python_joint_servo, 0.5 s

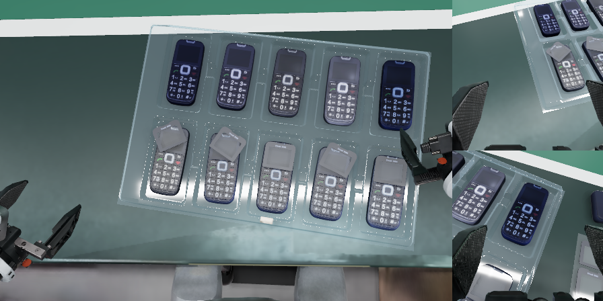R joints -3 -33 -27 -39 13 71 35, 281 -248 117, 79 15 -59, 26 -96 11, 82. L joints 21 39 71 -48 -20 72 -79, 166 276 180, 75 -32 -59, -36 -93 4, 82. Camera 157 -12 703, 14 10 -99, 3 -100 -9
right.servo_j([-0.057, -0.579, -0.468, -0.684, 0.219, 1.243, 0.613])
right.gripper.move(0.082)
left.servo_j([0.373, 0.686, 1.237, -0.832, -0.341, 1.259, -1.376])
left.gripper.move(0.082)

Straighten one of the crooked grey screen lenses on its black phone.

right.servo_j([-0.056, -0.434, -0.237, -0.728, 0.369, 1.153, 0.089])
